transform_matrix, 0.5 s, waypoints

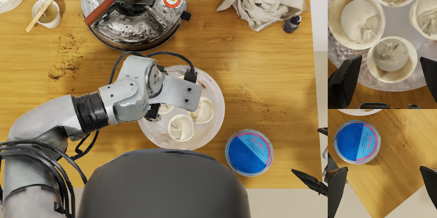R 148 -245 128, 37 56 -74, 83 -56 0, 82. L 247 25 44, -6 -20 -98, -98 22 1, 69. Camera 105 13 774, 17 1 -99, 4 -100 0
right matrix: 0.418 0.829 0.371 0.148 0.616 -0.559 0.555 -0.245 0.668 -0.003 -0.744 0.128; gripper: 0.082
left matrix: -0.214 -0.975 -0.055 0.247 -0.955 0.221 -0.198 0.025 0.206 0.010 -0.979 0.044; gripper: 0.069

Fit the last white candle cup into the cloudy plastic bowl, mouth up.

right matrix: 0.417 0.830 0.371 0.148 0.616 -0.558 0.555 -0.245 0.668 -0.003 -0.744 0.128
left matrix: -0.240 -0.969 -0.056 0.243 -0.949 0.247 -0.196 0.039 0.203 0.006 -0.979 0.075; gripper: 0.070
